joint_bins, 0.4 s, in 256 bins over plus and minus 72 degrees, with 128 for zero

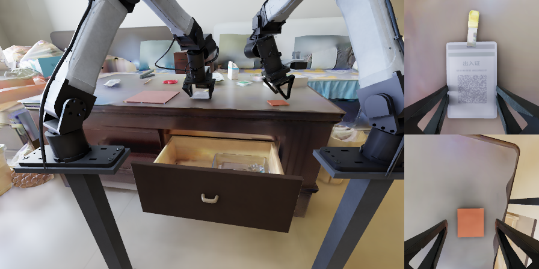R joints 22 124 94 -69 24 107, 374 -233 43, 3 -42 -91, -99 -11 2, 85. L joints -32 128 94 -34 -10 -22, 449 68 14, 40 -5 -91, -13 -99 -1, 78. Camera -315 8 225, 89 7 -46, 6 -100 -3

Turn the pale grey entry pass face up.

128 128 128 128 128 128 217 128 128 128 128 128 128 255
